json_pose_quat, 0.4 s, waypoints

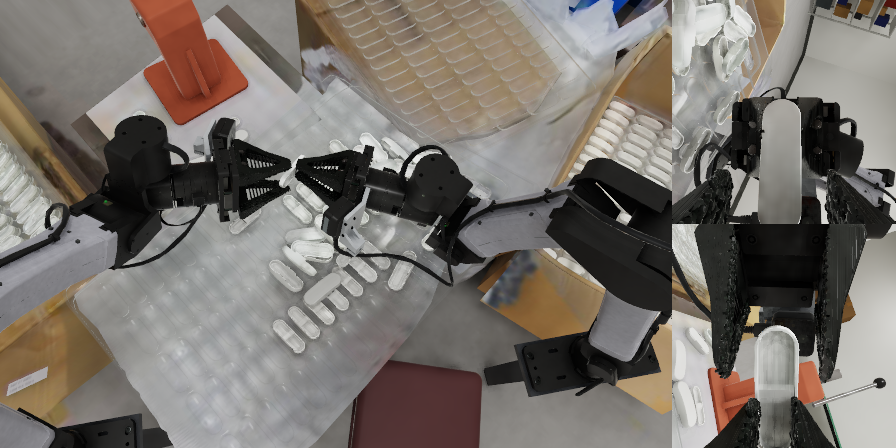R 316 -9 181, 43 90 4, 28 -18 94, 18. L 307 24 190, 4 -97 -23, 26 -21 94, 48. Camera -1 0 830, 33 -6 -94, -17 -99 0
{"right": {"position": [0.316, -0.009, 0.181], "rotation": [0.038, 0.264, 0.640, 0.721], "gripper": 0.018}, "left": {"position": [0.307, 0.024, 0.190], "rotation": [0.618, 0.775, 0.116, -0.066], "gripper": 0.048}}

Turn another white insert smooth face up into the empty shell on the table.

{"right": {"rotation": [0.038, 0.263, 0.640, 0.721], "gripper": 0.014}, "left": {"position": [0.307, 0.024, 0.189], "rotation": [0.618, 0.775, 0.117, -0.065], "gripper": 0.038}}
